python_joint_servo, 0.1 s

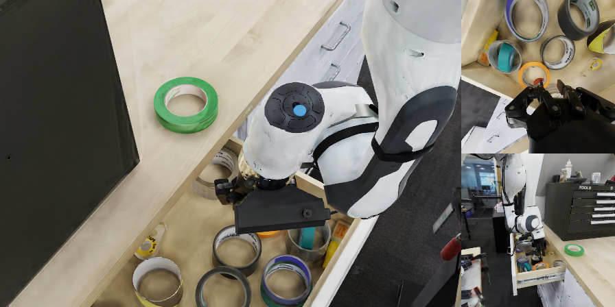R joints 14 31 -14 -139 -33 180 96, 508 19 -60, 19 -11 -97, 86 50 12, 37. Camera 369 470 756, 20 -54 -82, -93 -36 0
arm.servo_j([0.249, 0.536, -0.249, -2.418, -0.573, 3.145, 1.669])
arm.gripper.move(0.037)

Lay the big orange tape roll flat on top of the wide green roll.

arm.servo_j([0.279, 0.572, -0.282, -2.403, -0.574, 3.174, 1.690])
